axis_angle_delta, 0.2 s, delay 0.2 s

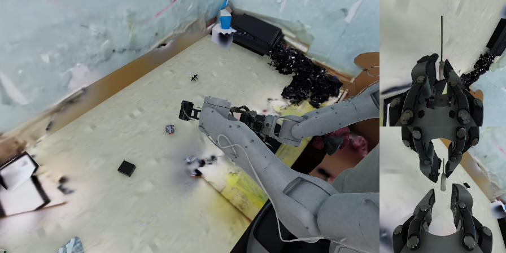R 470 -21 86, 95 29 -14, 31 -68 67, 29. L 512 5 93, 37 -57 -74, 31 -67 67, 9. Camera 221 476 754, 39 -43 -81, -75 -66 0

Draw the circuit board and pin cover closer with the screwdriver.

right position: 1.1 0.4 0.0; rotation: 0.77 -0.63 -0.05 0.2; gripper: 3.0
left gripper: 0.0
